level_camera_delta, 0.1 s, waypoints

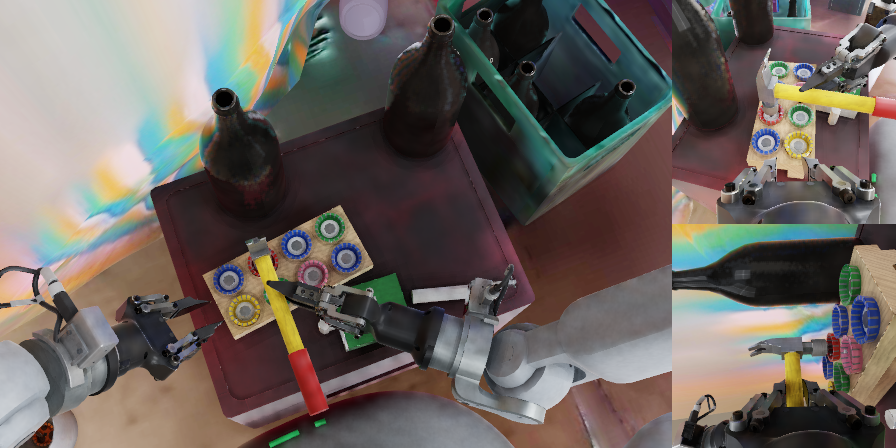R -68 943 191, -95 1 31, 0 100 -3, 18. L -146 965 163, 52 77 38, 58 0 -81, 27. Camera 1389, 0 96 27, 100 0 0

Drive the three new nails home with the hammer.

R500486500499500497482 L500500500500500500501
